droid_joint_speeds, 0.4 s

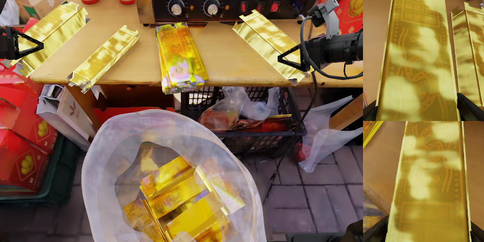R joints -6 99 76 -32 -40 -22, 439 -286 68, 51 59 -63, 58 -77 -26, 60. L joints 15 105 87 -37 41 24, 469 363 89, 59 -52 -62, -47 -84 25, 58. Camera 38 6 450, 49 -2 -87, -3 -100 1

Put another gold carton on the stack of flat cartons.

[0.00, 0.00, 0.00, 0.00, 0.00, 0.00, 0.41, -0.55, -0.58, -0.48, 0.37, -0.61, -0.84, 0.43]
